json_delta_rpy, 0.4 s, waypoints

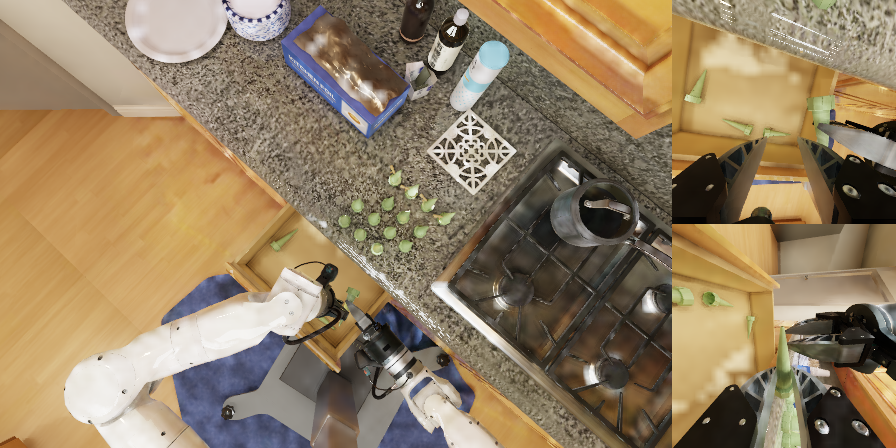R 367 183 11, 31 93 -19, 4 18 98, 17. L 341 241 15, 6 -20 -98, 1 -98 20, 39. Camera 397 250 952, 13 7 -99, 51 -86 0

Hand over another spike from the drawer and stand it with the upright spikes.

{"right": {"position": {"x": 36.2, "y": -25.7, "z": 41.4}, "rotation": {"roll": 9.7, "pitch": 26.4, "yaw": -14.4}, "grip": 0.00}, "left": {"position": {"x": -14.3, "y": 46.0, "z": -55.5}, "rotation": {"roll": 17.4, "pitch": 3.0, "yaw": -10.9}}}
